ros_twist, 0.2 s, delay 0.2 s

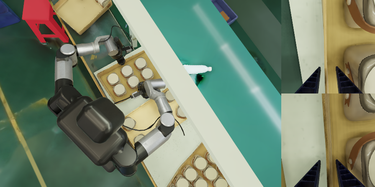R 341 23 49, -28 25 -93, 31 94 16, 30. L 423 280 48, 12 -20 -97, -30 -94 16, 31. Camera 160 -156 1404, 13 12 -98, 68 -73 0

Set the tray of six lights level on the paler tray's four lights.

right_twist: {linear: {x: 0.000, y: 0.000, z: 0.000}, angular: {x: 0.00, y: 0.00, z: 0.00}}
right_gripper: {position: 0.026}
left_twist: {linear: {x: 0.000, y: 0.000, z: 0.000}, angular: {x: 0.00, y: 0.00, z: 0.00}}
left_gripper: {position: 0.026}
